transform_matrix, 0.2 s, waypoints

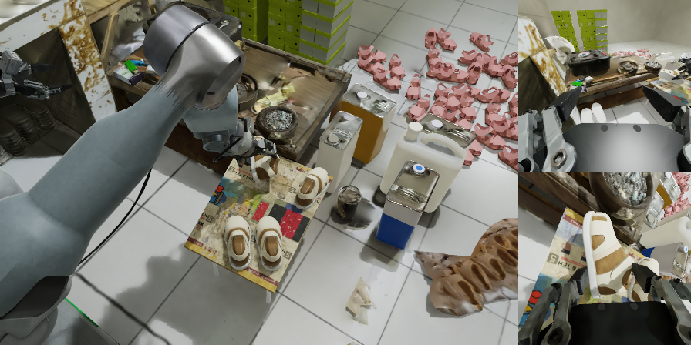R 614 -175 76, 51 -13 -85, 50 -76 41, 70. L 418 335 276, 93 -24 -28, -26 -97 -2, 101. Camera 5 -572 927, 52 35 -78, 56 -83 0
right matrix: 0.703 0.495 0.511 0.614 0.632 -0.764 -0.129 -0.175 0.327 0.413 -0.850 0.076; gripper: 0.070
left matrix: 0.269 -0.259 0.928 0.418 -0.093 -0.966 -0.243 0.335 0.959 -0.021 -0.284 0.276; gripper: 0.101

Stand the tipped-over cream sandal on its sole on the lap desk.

right matrix: 0.665 0.464 0.585 0.616 0.687 -0.688 -0.235 -0.189 0.293 0.559 -0.776 0.079; gripper: 0.040
